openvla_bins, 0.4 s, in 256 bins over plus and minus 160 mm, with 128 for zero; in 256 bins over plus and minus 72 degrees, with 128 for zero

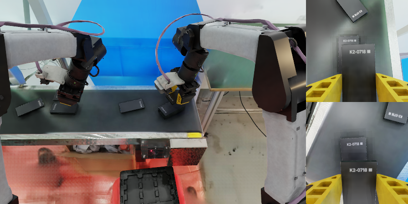R 79 -20 666, -29 68 67, -51 -70 49, 43. L -289 -27 653, -53 44 73, 4 -84 54, 43. Camera 577, 3 -62 -78

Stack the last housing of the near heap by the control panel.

128 130 130 128 128 128 87 128 130 130 127 128 127 89
